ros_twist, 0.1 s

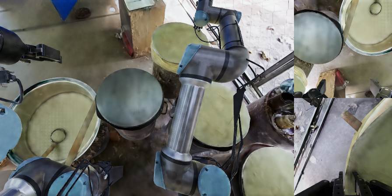R 934 -434 82, 26 -27 -93, -64 67 -37, 22. L 371 289 416, 47 -2 -88, 3 100 0, 88. Camera 80 2 750, 42 -4 -91, -4 -100 3

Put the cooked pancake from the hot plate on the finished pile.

right_twist: {linear: {x: 0.000, y: 0.000, z: 0.000}, angular: {x: 0.00, y: 0.00, z: 0.00}}
right_gripper: {position: 0.022}
left_twist: {linear: {x: 0.000, y: 0.000, z: 0.000}, angular: {x: 0.00, y: 0.00, z: 0.00}}
left_gripper: {position: 0.088}
